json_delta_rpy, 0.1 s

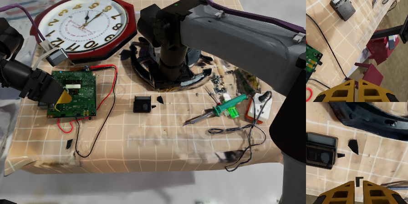R 346 -49 97, 5 4 -100, 21 -98 -3, 5. L 279 205 162, -12 -72 -69, -58 -51 63, 0. Camera 44 -8 550, 49 0 -87, -1 -100 0

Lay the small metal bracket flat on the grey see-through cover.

{"right": {"position": {"x": -2.1, "y": 10.0, "z": -0.9}, "rotation": {"roll": -0.1, "pitch": 0.2, "yaw": 0.6}, "grip": 0.00}}
